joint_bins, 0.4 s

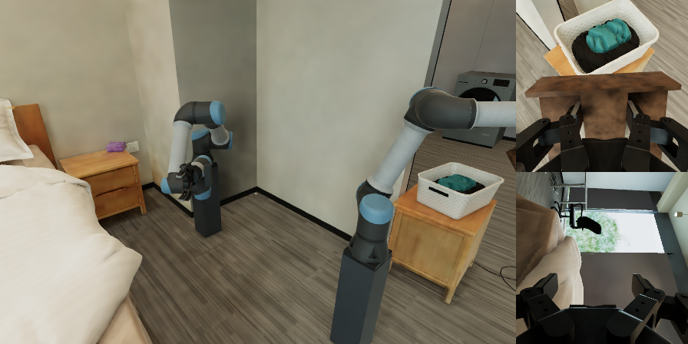R joints -134 -38 82 -227 -96 -90, 521 87 809, 77 64 7, -5 -4 100, 85. L joints -56 -71 67 -77 -56 -107, -556 942 906, -38 -43 -82, -74 67 0, 47. Camera 977 1015 1338, -61 -67 -42, -74 67 0

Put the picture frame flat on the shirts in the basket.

128 128 128 128 128 128 255 180 168 95 109 89 149 22
